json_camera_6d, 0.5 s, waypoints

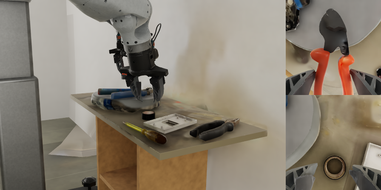R 14 12 891, 19 87 46, 84 10 -54, 51. L -46 -82 1171, 10 97 21, -95 3 32, 48. Camera 247, 0 -98 -20
{"right": {"position": [0.014, 0.012, 0.891], "rotation": [0.511, -0.489, 0.707, 0.838, 0.100, -0.536], "gripper": 0.051}, "left": {"position": [-0.046, -0.082, 1.171], "rotation": [-0.302, 0.235, -0.924, -0.948, 0.029, 0.317], "gripper": 0.048}}

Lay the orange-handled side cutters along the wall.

{"right": {"position": [0.014, 0.012, 0.891], "rotation": [0.511, -0.488, 0.708, 0.838, 0.100, -0.536], "gripper": 0.051}, "left": {"position": [-0.020, -0.091, 1.247], "rotation": [0.249, 0.238, -0.939, -0.956, 0.218, -0.198], "gripper": 0.004}}
